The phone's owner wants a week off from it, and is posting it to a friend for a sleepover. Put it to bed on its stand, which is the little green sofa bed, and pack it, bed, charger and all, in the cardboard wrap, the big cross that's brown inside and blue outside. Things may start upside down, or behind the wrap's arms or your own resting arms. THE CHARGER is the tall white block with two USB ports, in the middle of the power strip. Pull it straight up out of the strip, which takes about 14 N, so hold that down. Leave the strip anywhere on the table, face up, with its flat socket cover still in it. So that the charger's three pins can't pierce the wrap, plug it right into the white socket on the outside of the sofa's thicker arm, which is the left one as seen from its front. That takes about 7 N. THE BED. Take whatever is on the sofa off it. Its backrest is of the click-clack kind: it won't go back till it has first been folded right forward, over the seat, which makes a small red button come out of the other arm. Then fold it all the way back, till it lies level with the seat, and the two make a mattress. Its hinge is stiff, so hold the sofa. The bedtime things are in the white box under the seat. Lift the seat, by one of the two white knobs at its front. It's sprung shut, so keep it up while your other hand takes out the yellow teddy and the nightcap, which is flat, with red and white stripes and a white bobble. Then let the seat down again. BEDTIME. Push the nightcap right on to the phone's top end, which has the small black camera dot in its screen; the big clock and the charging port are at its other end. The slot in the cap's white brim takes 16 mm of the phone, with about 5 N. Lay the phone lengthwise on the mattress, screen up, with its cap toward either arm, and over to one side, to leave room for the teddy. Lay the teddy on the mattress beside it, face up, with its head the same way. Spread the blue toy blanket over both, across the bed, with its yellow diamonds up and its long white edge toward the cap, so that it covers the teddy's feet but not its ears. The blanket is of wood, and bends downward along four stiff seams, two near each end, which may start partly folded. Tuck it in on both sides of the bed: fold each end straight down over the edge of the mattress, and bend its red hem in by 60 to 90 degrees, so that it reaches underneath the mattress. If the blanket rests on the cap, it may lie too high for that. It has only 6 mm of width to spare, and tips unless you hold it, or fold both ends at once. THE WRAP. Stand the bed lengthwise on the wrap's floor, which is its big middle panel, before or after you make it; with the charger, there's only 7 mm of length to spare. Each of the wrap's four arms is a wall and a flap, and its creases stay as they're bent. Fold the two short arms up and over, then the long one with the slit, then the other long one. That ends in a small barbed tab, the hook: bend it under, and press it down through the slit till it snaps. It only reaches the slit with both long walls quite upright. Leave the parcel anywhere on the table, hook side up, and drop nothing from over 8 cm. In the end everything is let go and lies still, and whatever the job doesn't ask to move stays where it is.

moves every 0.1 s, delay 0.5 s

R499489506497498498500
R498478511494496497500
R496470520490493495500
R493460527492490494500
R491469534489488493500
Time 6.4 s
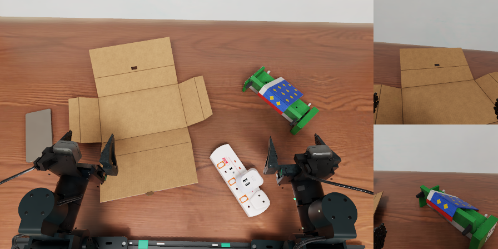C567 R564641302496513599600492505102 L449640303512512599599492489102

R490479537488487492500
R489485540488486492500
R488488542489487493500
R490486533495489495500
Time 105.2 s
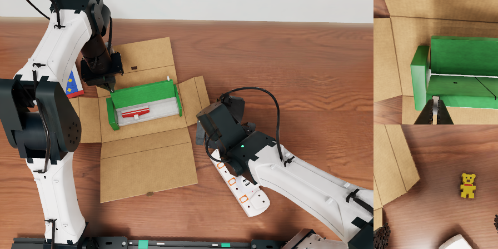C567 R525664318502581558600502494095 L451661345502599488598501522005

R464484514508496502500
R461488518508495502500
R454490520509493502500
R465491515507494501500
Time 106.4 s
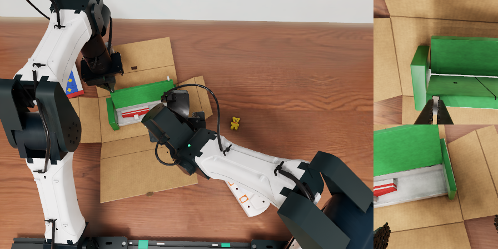C567 R492664327487572568599504514095 L451661345502599488598501522005

R468500508503499500500
R471498506503500501500
R476498504
R481497504
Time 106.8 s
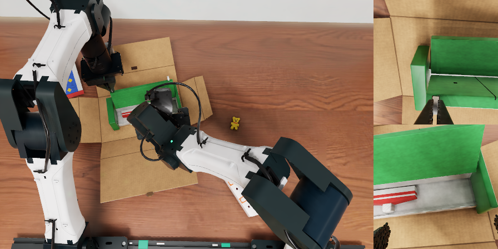C567 R481668330484571569598502520095 L451661345502599488598501522005

R484497504
R486497504501502501500
R487497504
R486497504
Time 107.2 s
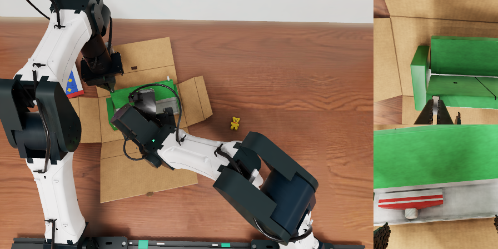C567 R473671331483570569597501522095 L451661345502599488598501522005

R487497504
R487498504
R489496504
R491493504
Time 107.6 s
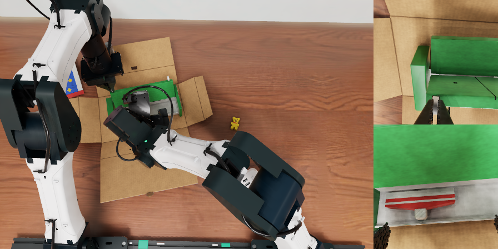C567 R470673331484571569598500522095 L451661345502599488598501522005

R493491504
R493491504
R493491503
R493491504
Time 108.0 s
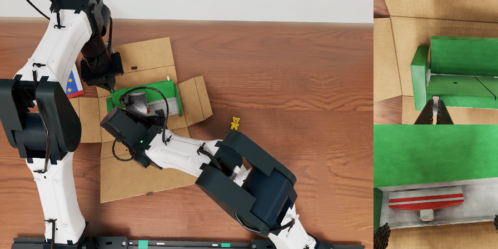C567 R468675331485571568598500522095 L451661345502599488598501522005

R493491504
R493491503
R493491503
R493491504
R493491503
R493491503
R493491503
R493491503
R493491504
R494493503
R497496502
R498499501
R498499501
R498499501
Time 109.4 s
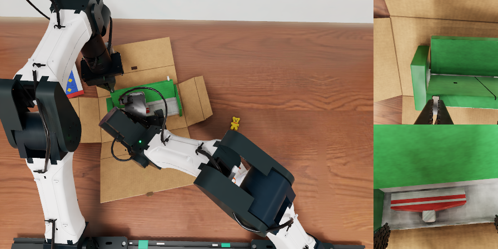C567 R467674332484570569598501521095 L451661345502599488598501522005

R498499501
R498499501
R498499501
hold
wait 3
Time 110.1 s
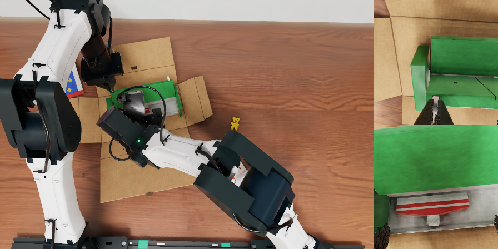C567 R467673332484570570598501521095 L451661345502599488598501522005

R498505507499499500500
R497510512498498501500
R498510512498498501500
R498511511498498501500
R497507513
R495506513
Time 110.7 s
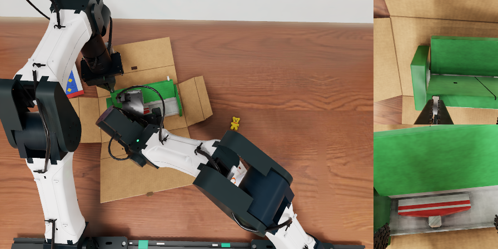C567 R466673333484569570598502521095 L451661345502599488598501522005

R497505511
R498505510
R497505510
R496505510
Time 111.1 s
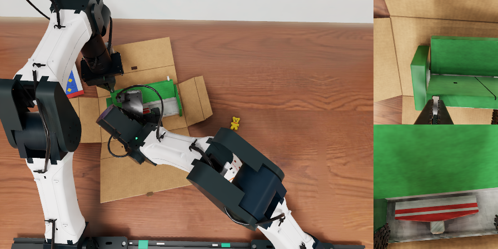C567 R465677335484571569598502521095 L451661345502599488598501522005

R496505509
R496502507
R496499506
R496498505
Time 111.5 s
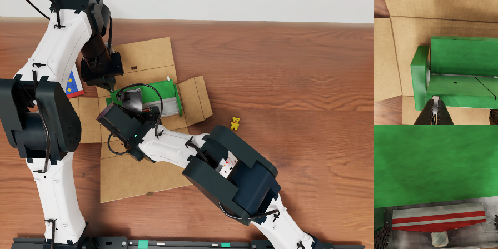C567 R464680337484571569598502520095 L451661345502599488598501522005

R496497504
R496497504
R496497504
R496497504
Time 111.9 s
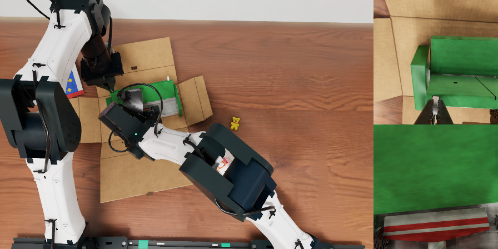C567 R464681338485571569598501520095 L451661345502599488598501522005

R496497504
R496498503
R496498502
R497498501
R497498501
R497498501
R497498501
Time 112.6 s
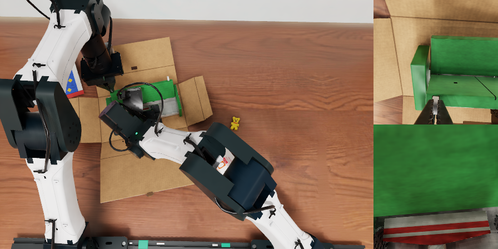C567 R464681339484571568598501522095 L451661345502599488598501522005

R497498501
R497498501
R497498501
R497498500
R497498500
R498498500
R498498500
R498498500
R498498500
R498498500
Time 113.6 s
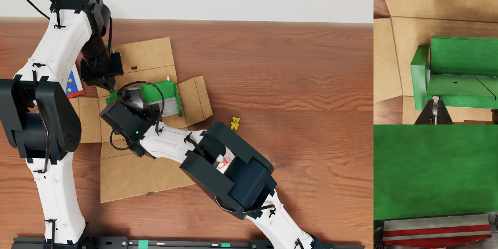C567 R464682339483571568597502522095 L451661345502599488598501522005

R498498500
R498498500500500500473
R498498500500500500473
R502501499500501499485
R505504498499501498485
R505504498499501498485
R505504499
R505504498
R505504498
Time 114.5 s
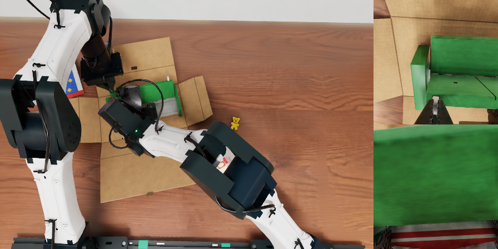C567 R462680340481570569597504523083 L451661345502599488598501521005

R505504498
R505504498
R505504498
R505504498
R504504498
R504504498
R504503498
R504504498
R504504498
R505504499
R505504499
R504504498
R504503498
R504503498
R504504498
R504503498
R504503499
R505503499
R504504499
R504503498
R504503498
R504503498
R515497494
R525490489499500499490
R535482484
R540473484
R533476489
R531474491501494500490
R532471490502489500490
R527473492502489500490
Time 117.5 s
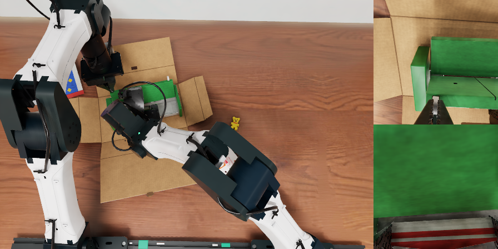C567 R467679337481571568597504523083 L451661345502599488597501523005

R522470496503484500490
R519473495503478500490
R524478494503473499490
R524478494503471499490
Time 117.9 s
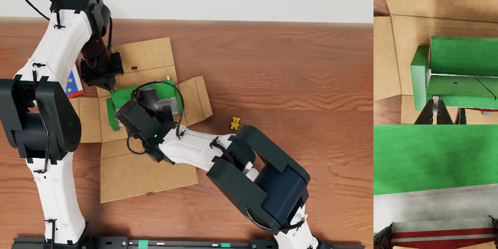C567 R477673334479572566597505525083 L451661345502599488597501523005

R524482490503469499490
R524485488503467499490
R524487486503466500490
R524488485503466500490
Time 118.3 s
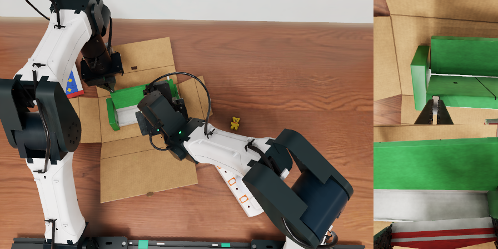C567 R485665334467570564592507540083 L451661345502599488597501523005

R523484487505465501490 L502500493507500503496
R521479490507465503490 L505499486514500505496
R522485490506465504490 L507497471517499506496
R520489492506465505490 L509498463517498506496
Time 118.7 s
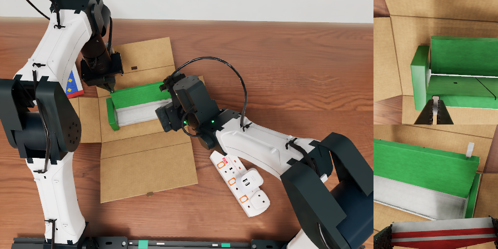C567 R495661336452569554579507561083 L451661345502599488598501522005

R519488494508465506490 L508504463517497506496
R519494494508465506490 L508508464518497505496
R519497494509465506490 L507514466518497505496
R518496497511465507490 L507518466517497505496
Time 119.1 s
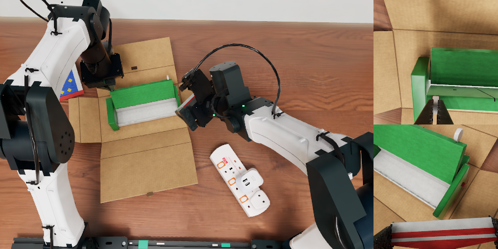C567 R506661334440571537560509580083 L451661345498600506598501520005

R517497499513465508490 L506523468517497505496
R516499501515466509490 L505527470517497505496
R515504503516467509490 L504531472517497504496
R513508504516469509490 L501529475516496504496
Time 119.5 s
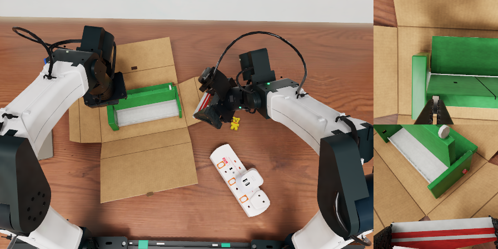C567 R515661333430570516535514593083 L453661336492594534598501521005

R508506505515477508490 L499516482512496503496
R504504505514483507490 L497510487509496502496
R502500503511488506490 L497509492509497502496
R502500503508491505490 L497510493508497502496
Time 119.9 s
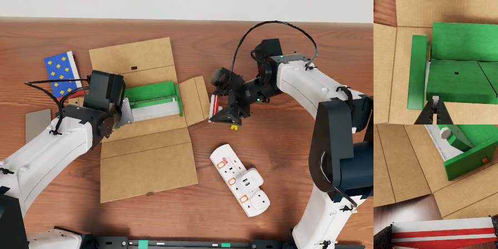C567 R523663332426566493505516599083 L455668329488581557598501519005

R503501501505493505490 L497511493506497503496
R503502501503494504490 L497513492504497502496
R503502501503495504490 L497513492503497502496
R502501501503497503490 L497512495505498501496
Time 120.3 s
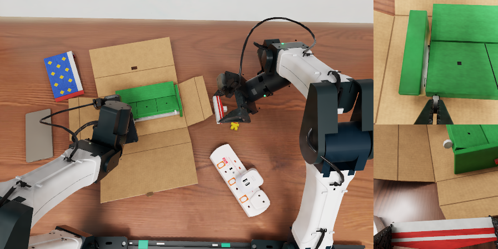C567 R525665333425565484485506599083 L456674325486572568598501520005

R501499500502498503490 L498512497507498501496
L498511498506498501496
L499508496502498501496
L499505496
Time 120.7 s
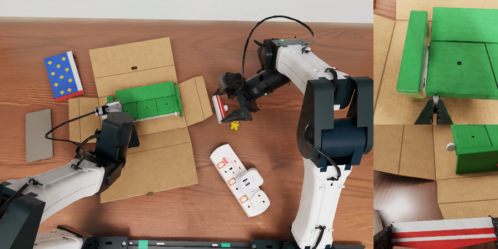C567 R526666334425564482478503598083 L456676325484566574598501520005

L499503496
L499503496
L499503496
L499503496
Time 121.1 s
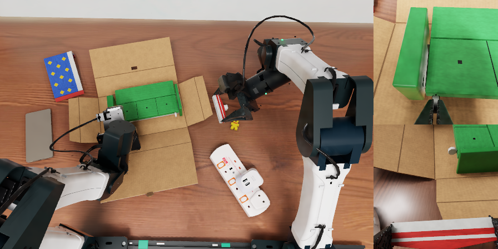C567 R526666334425564482477501597083 L456678326483560578598501521005

L499503496
L499503496
L499503496
L498503497
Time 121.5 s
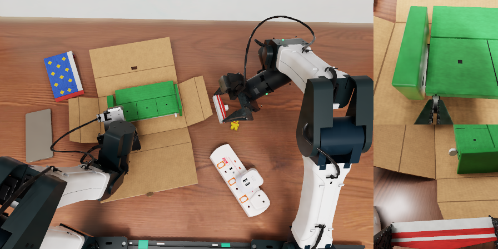C567 R527666334424563481477501597083 L456678326483560578598501521005

L498503497
L499502498
L499502498
L499502498
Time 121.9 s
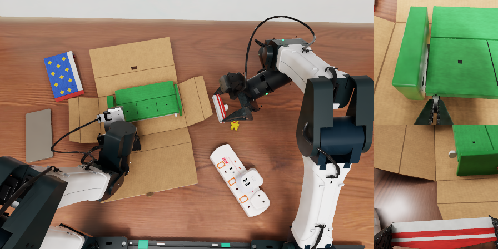C567 R526666334424562482477500597083 L456678325482559578598501521005

L499502498
L499502498
L499502498
L499502498
L499502498
L499502498
L499502499
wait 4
L499500500500499500522
L499500500500499500522
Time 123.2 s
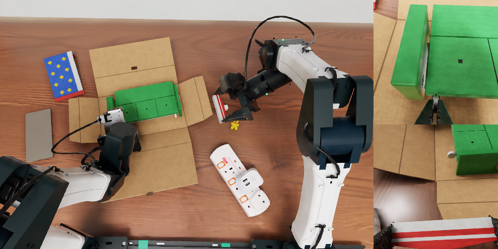C567 R526666334424562481477500597083 L456679325482560578598501522005

L500500500500500500514
hold
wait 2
L502491493501501500500
L504482486502500499500
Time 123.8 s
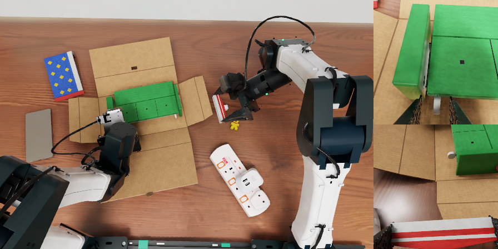C567 R526666334424562481477500597083 L455679325481560578597500524025

L492465486503500498540
L479452492505500498540
L464446497506500498540
L458446499505502499531
L462457501504505500519
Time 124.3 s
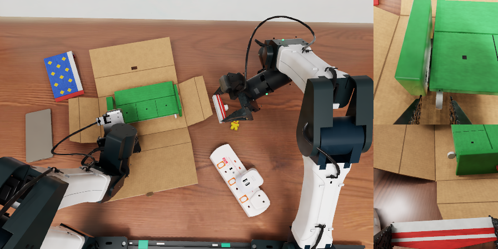C567 R526666334424562481477500597083 L455679321481562576597502523025

L470463505505508501505
L473468505505510502500
L485475506504510502500
L483480506504510501500
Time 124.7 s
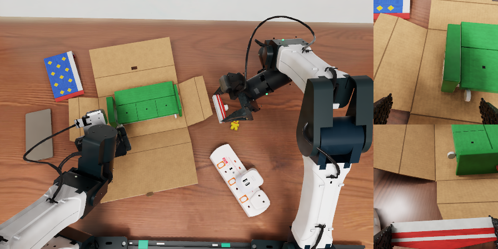C567 R526666334424562481477500597083 L442666316476561575595500530091

L477485505503509501500
L468488503503508502500
L481488506503510502500
L482490507504511502500
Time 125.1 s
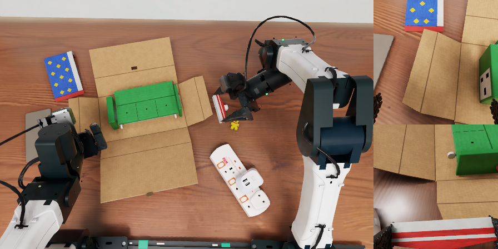C567 R526666334424562481477500597083 L429660314474560575595501532096

L476491506505510502500
L468495504504508503500
L480492505504509503500
L484498505504510502500
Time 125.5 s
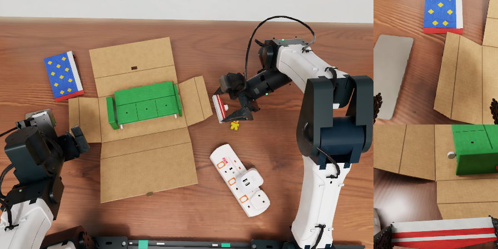C567 R526666334424562481477500597083 L418662312474562574594501533096

L482504505505509502500
L478515501503507501500
L486514499502507501500
L489515499501507501500
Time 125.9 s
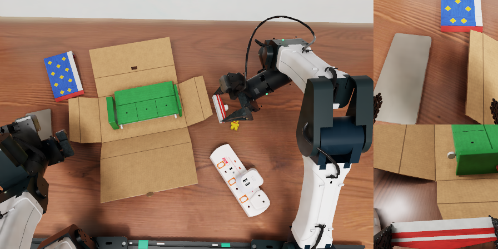C567 R526666334424562481477500597083 L409665310475563573595500532096

L490513501502507501500
L489513501502506501500
L491509502503506501500
L493505504503506501500
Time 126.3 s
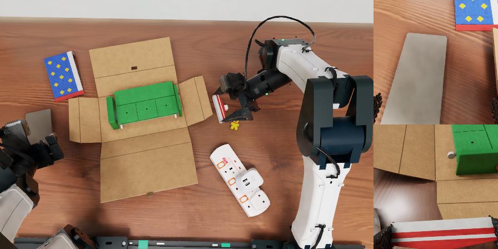C567 R526666334424562481477500597083 L400670310475562575595501531096

L496503505502506501500
L497500508503505501500
L496498509504505502500
L496498510503504502500
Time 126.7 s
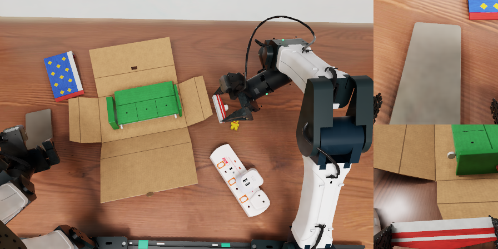C567 R526666334424562481477500597083 L396676309476562575595501530096

L496499510503504501500
L496498510503504502500
L496495510503504502500
L496491510504504502500
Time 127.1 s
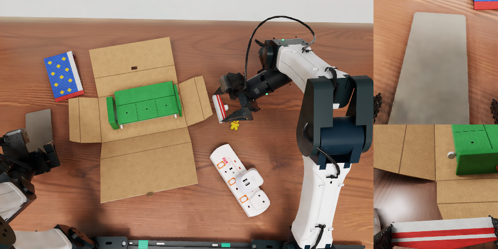C567 R526666334424562481477500597083 L396680309477563574596501529096

L495489510504504503500
L495489510504504503500
L495489510504504503500
L495489510504504503500
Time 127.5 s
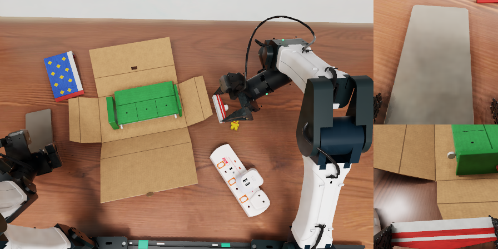C567 R526666334424562481477500597083 L396683309478564574596500529096

L495489510504504503500
L497491508503504502500
L500495505502503501500
L500497502
L500499501
hold
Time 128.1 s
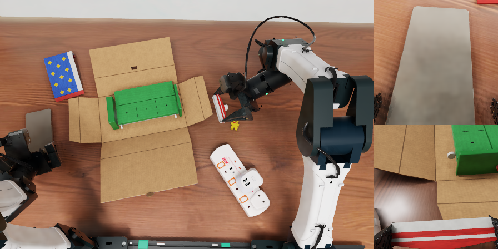C567 R526666334424562481477500597083 L395682310478563575596501528096

hold
L499501503
L497504506
L496506508
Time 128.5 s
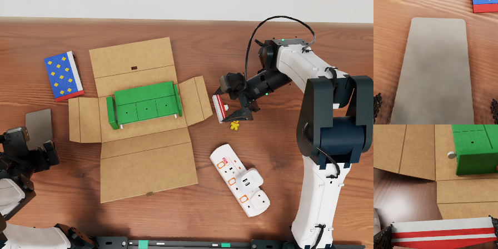C567 R526666334424562481477500597083 L395681311479561576597502525096

L496507508
L497507509
L499507509
L500505507
L499504506
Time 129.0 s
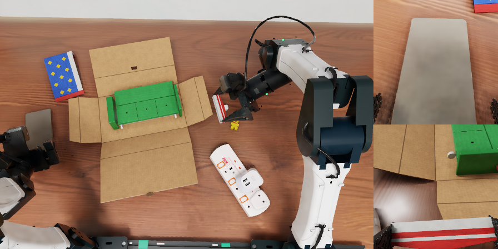C567 R526666334424562481477500597083 L393682312479561576597502525096

L498504507
L497505507
L497506506
L497505505
